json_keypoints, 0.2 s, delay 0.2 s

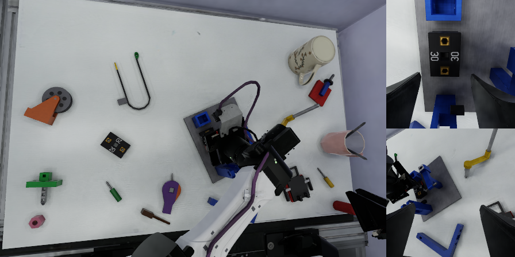R 198 -297 267, 91 18 -38, -3 -86 -50, 82. L 331 -24 79, 46 20 -86, 42 -91 1, 65. Camera 297 199 700, 12 -23 -97, -2 -97 23
{"right": {"points": [89.0, -318.9, 312.7, 199.5, -252.4, 292.9, 196.1, -341.0, 241.6]}, "left": {"points": [275.2, -48.1, 183.1, 348.2, -62.5, 79.8, 313.0, 14.7, 79.0]}}

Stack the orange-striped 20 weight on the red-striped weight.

{"right": {"points": [89.0, -318.8, 312.8, 199.4, -252.2, 293.1, 196.2, -340.7, 241.7]}, "left": {"points": [279.2, -39.8, 183.2, 355.3, -57.7, 80.2, 313.8, 29.2, 79.4]}}
